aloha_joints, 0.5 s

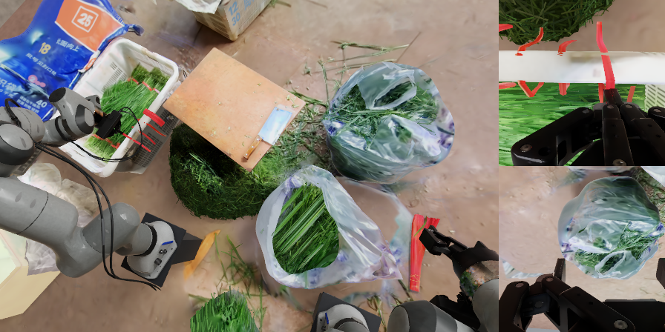R joints -4 -64 -7 -162 -4 126 -7, 344 -446 788, 48 -1 -88, 0 100 -1, 88. L joints 63 26 -14 -129 13 153 -39, 364 784 414, 0 -1 -100, -98 19 0, 1. Camera 213 -133 1444, 19 25 -95, 37 -91 -17
[1.101, 0.450, -0.245, -2.249, 0.219, 2.672, -0.681, 0.01, -0.075, -1.121, -0.128, -2.823, -0.063, 2.198, -0.121, 1.00]

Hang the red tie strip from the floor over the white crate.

[1.070, 0.505, -0.213, -2.246, 0.253, 2.727, -0.712, 0.00, -0.075, -1.121, -0.128, -2.823, -0.063, 2.198, -0.121, 1.00]
